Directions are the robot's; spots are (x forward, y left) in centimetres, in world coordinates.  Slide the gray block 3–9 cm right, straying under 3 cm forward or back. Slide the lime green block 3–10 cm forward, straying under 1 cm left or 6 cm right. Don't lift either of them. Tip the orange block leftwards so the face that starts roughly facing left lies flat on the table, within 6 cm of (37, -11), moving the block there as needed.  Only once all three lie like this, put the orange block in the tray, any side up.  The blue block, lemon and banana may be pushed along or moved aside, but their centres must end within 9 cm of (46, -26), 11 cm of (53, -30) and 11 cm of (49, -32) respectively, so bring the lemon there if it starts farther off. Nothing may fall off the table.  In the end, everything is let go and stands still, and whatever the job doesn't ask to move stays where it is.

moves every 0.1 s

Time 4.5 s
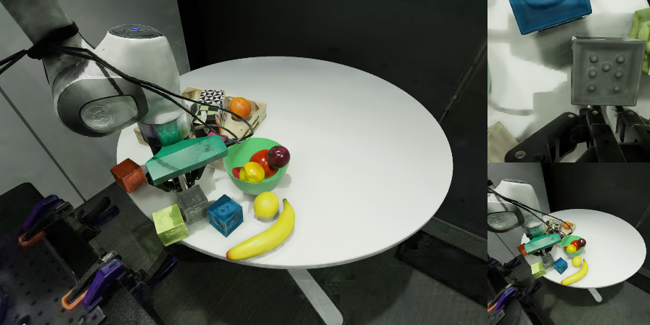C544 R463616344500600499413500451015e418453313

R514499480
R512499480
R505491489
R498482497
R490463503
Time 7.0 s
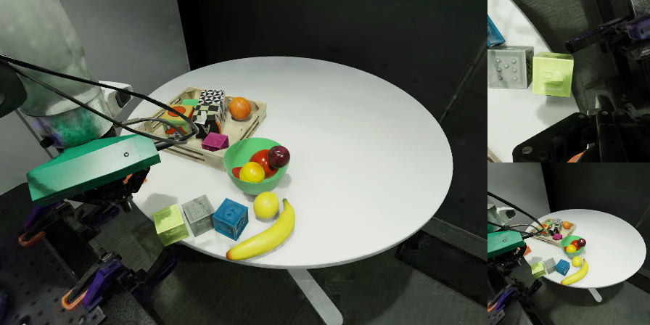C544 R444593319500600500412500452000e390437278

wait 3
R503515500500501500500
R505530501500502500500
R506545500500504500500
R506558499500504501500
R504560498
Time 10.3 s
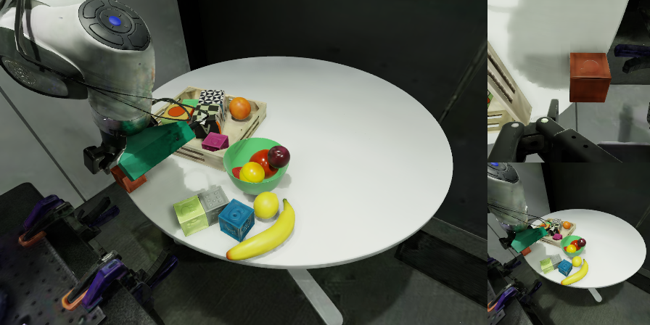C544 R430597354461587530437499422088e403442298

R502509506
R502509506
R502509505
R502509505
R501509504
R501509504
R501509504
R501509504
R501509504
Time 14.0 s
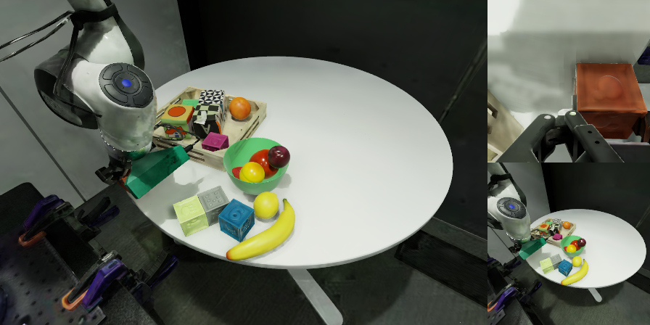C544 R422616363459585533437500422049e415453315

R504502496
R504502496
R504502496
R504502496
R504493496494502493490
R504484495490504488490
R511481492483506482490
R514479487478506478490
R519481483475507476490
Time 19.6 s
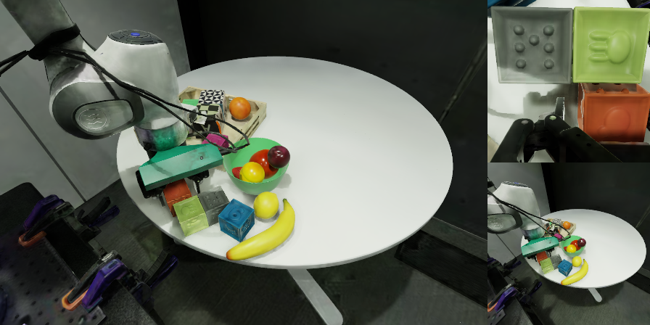C544 R460617343498600498410497456077e417454314

R494490498503498498500
R494492497502498498500
R496492495502499498500
R498491493502499498500
R499491493502499498500
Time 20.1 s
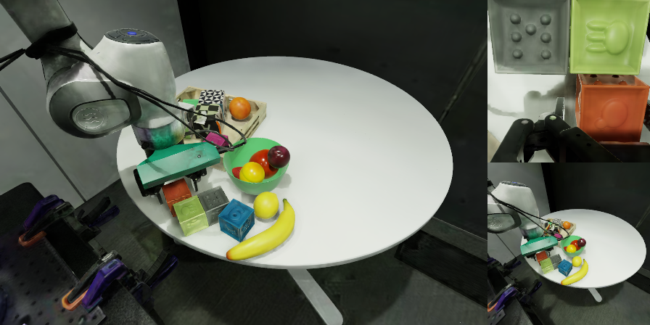C544 R458617344497600498411497455077e417453314

R499491493502499497500
R500491493502499497500
R499491492502499498500
R499491492
R499491492
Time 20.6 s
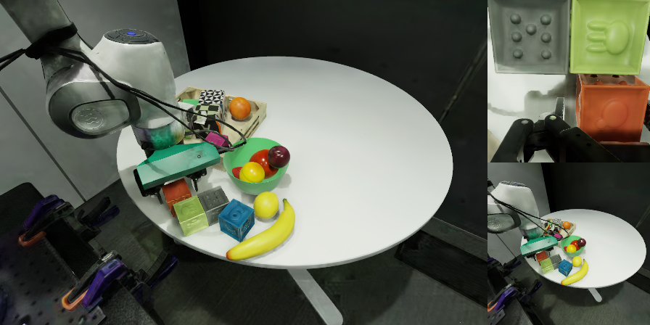C544 R458617344498600499411497455077e417453313

R499491492
R499491493
R499492494
R499494495
R500496497
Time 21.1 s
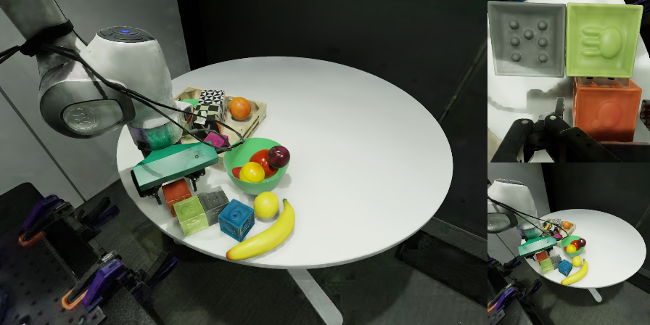C544 R458615343498600500411498455077e416452312

R500497497
R501497498
R501498498
R501498498500500499460
R501498498500500499460
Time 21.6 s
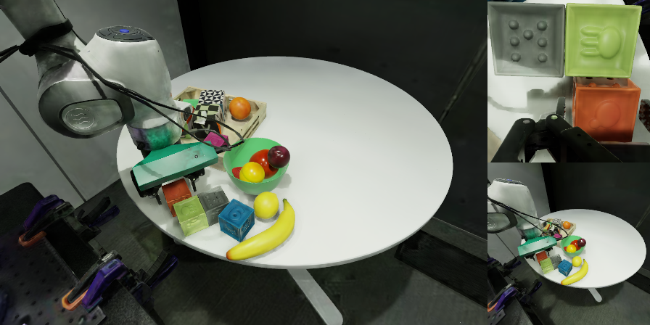C544 R458615343498600500411499455070e416452312

R501498498500500499460
R501498498500500499460
R501498498500500499460
R500498497500500499460
R500499498500499499460
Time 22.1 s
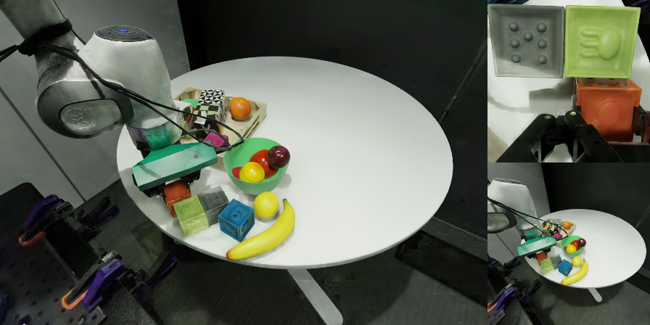C544 R458615342499600500411499455049e416452312

R500499499500499499460
hold
hold
hold
hold
R499481501
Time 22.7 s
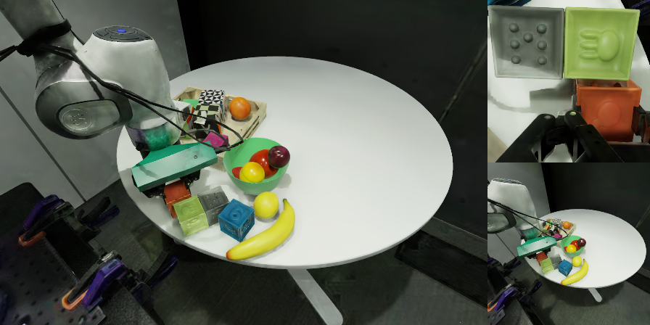C544 R458615342499600500411500455049e415451311

R498462501
R499443506
R498429511
R501430526500494501490
R504436538500489501490
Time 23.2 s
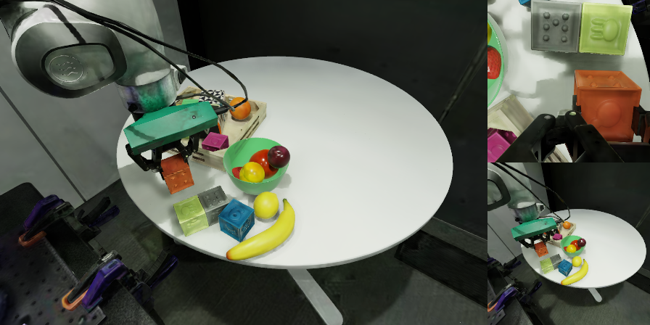C544 R460596348500600502413501450049e404443301

R510456554499483501490
R517475566497479500490
R522492574496474500490
R525503578495472500490
R528510581495471500490
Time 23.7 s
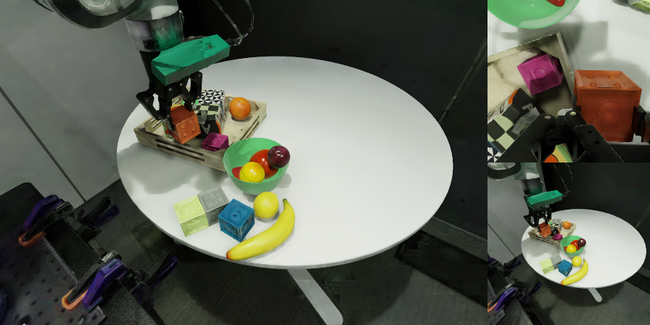C544 R463583372501600504431503428049e402443302

R530514582495471500490
R528515575495474501490
R526514567495478501490
R520514545496486501490
R516513525496492501490
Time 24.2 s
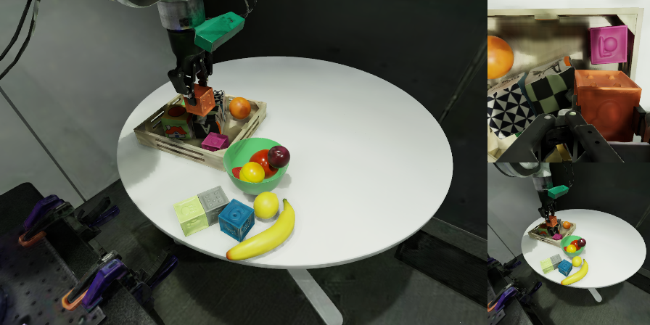C544 R469584396500600503453503412049e408451317

R512513510496496501490
R509511503496498501490
R507509500497499501490
R507508500497499501490
R507508499497500501490
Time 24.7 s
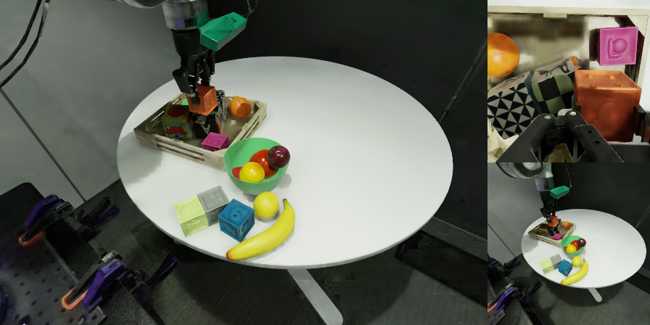C544 R470585398500600502456502410049e409453319

R507508499497500501490
R507508499497500501490
R506508499497500501490
R506508499497500501490
R506508499497500501490
R506508499497500501490
R506508499497500501490
R506508499
R505507500
R504505501
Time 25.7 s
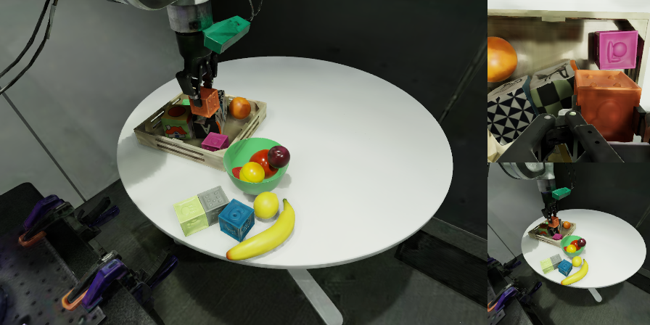C544 R472586397499600501455500410049e411454320

R502502501
hold
hold
hold
hold
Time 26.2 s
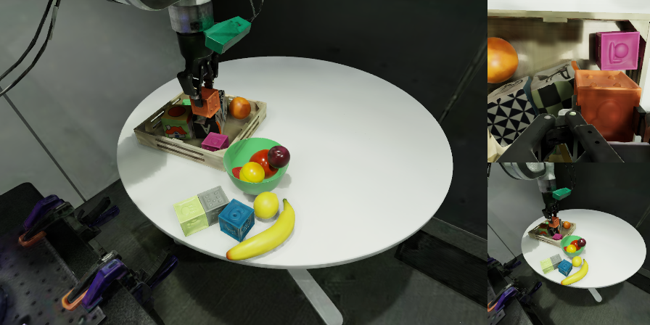C544 R472587397499600500456500410049e411455320

hold
R513503507
R526505515
R540507523
R548510528
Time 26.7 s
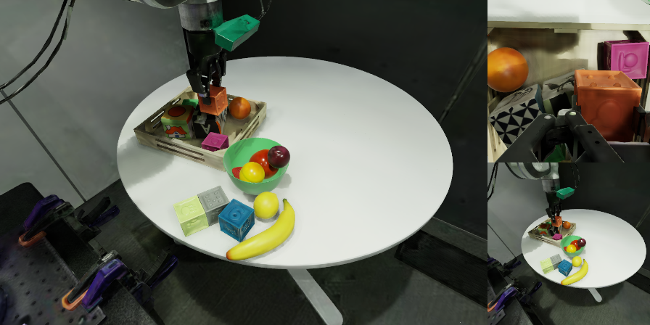C544 R478587400500600500455500411049e414458323

R546519529
R540526528
R525534522
R513537516
R505538511
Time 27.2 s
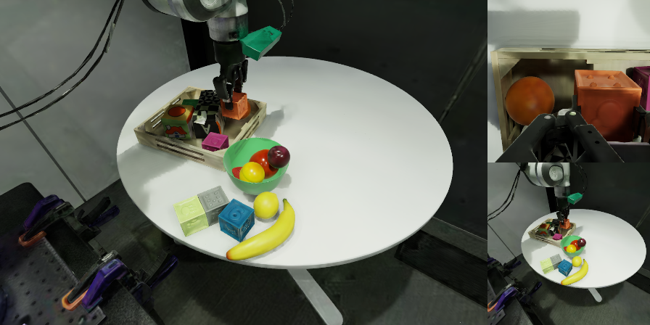C544 R490596406499600498455498411049e422469330

R502537509
R502536509
R502537508
R501536506503500499490
R500535505503500499490
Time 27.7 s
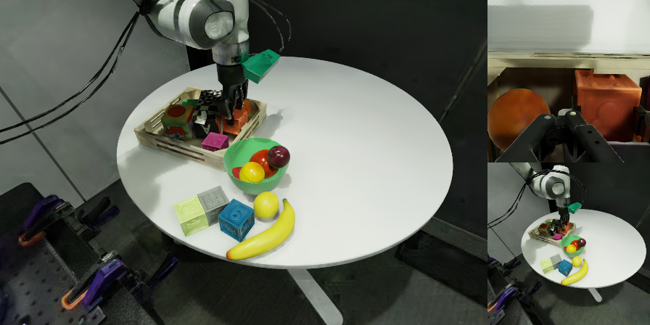C544 R490609406499600497455497411049e425477334

R500524505503500499490
R500513506503500500490
R501504507503500500490
R501500507503500500490
R501500506503500500490
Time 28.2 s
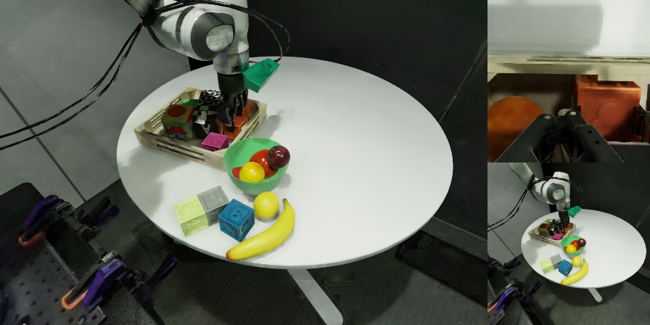C544 R490614406500600497455497411049e426479335

R500501505
R499502505
R499502505
R499502505
R499501505
R500501505
R500501505
R500501504
R500501504
R500501504
R500501504503500500514
R500501504503500500513
R499501503502500500513
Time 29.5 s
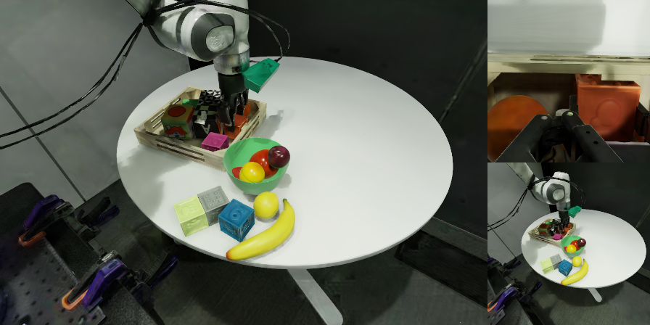C544 R490614407499600498455498410053e426480335

R499501502501500500508
R499501502
R499501502
R499501502
R499501502
R499501502
R499501502
R499501501
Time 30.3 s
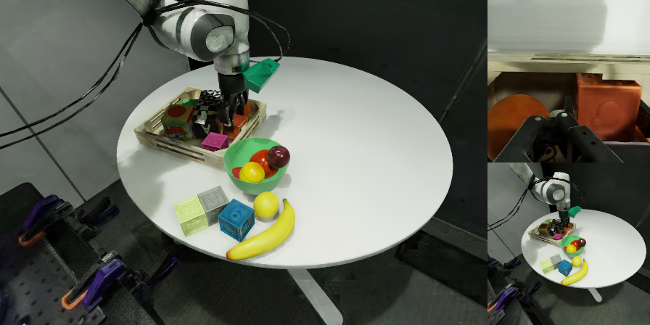C544 R490614407499600499455499411061e426479335

R498489499
R497477497
R497463497
R496450496
R494437493
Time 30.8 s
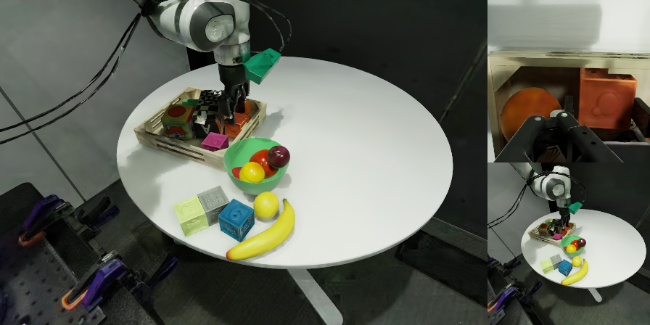C544 R491607409500600501455501410061e425476334

R492429489
R493429488498500501526
R494432487497500500526
R494453486497500500524
R493473484496500500515
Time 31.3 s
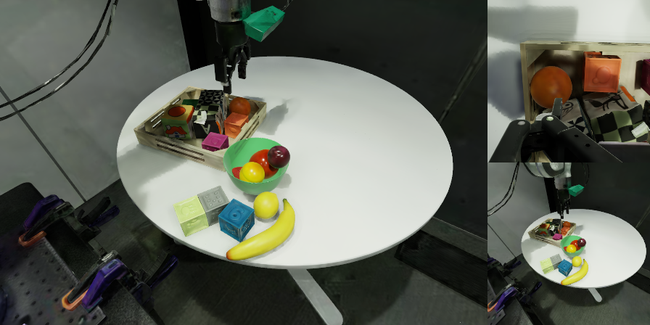C544 R491584411499600503455503411084e421467328

R493489484496500500506
R494498484496500500500
R495499485496500499500
R496497486496500499500
R496496487496500499500
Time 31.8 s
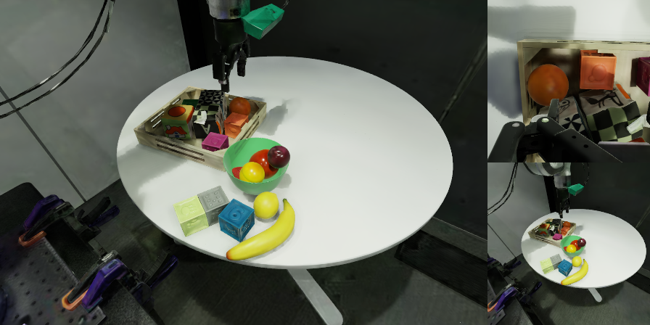C544 R491584410499600503455502411087e421466328

R497495488496500499500
R497495488496500499500
R497495488496500499500
R497495488497500499500
R497495488496500499500
R497495489497500499500
R496495489497500499500
R497495490497500499500
R497495490497500499500
R497495490497500499500
R497495490497500499500
R497495490497500499500
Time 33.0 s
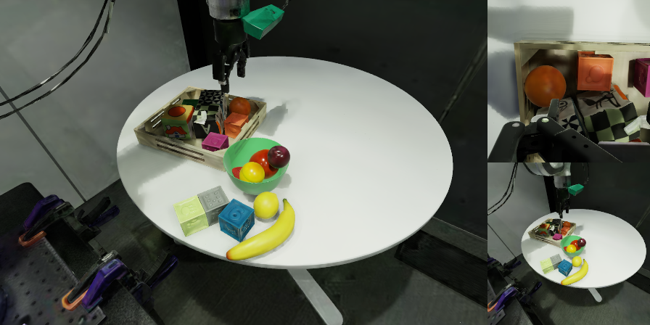C544 R490584409499600501456501410087e420466328

R497495491
R497495494
R498497496
R499499498
hold
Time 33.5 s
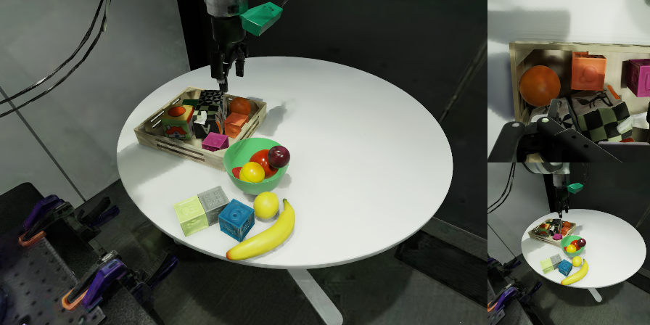C544 R490583407499600500456500410087e419464327

hold
hold
hold
hold
hold
hold
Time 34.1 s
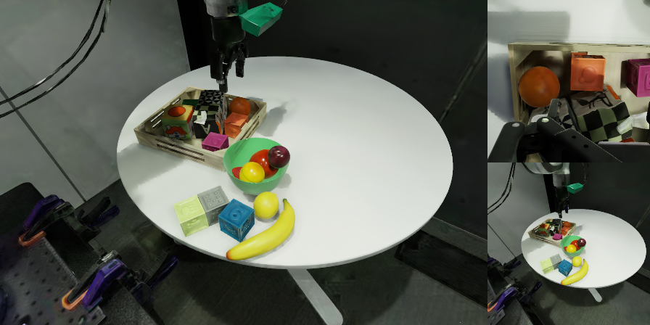C544 R490583407499600500455499410087e419464327

hold
hold
hold
hold
hold
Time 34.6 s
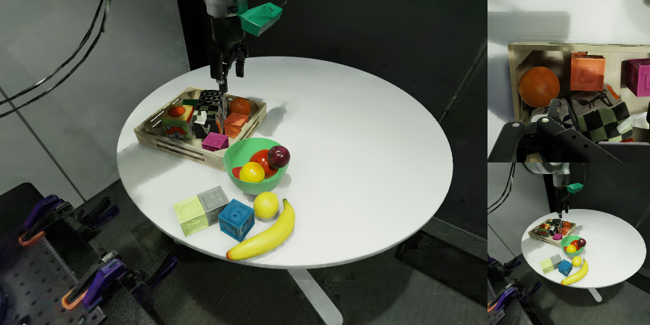C544 R490583407499600499455499411087e419464327

hold
hold
hold
hold
hold
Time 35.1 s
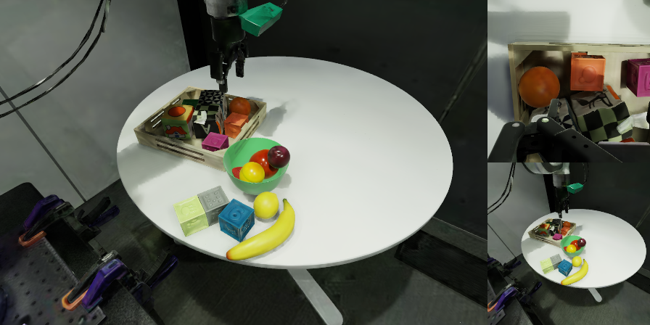C544 R490583407499600499455499411087e419464327

done
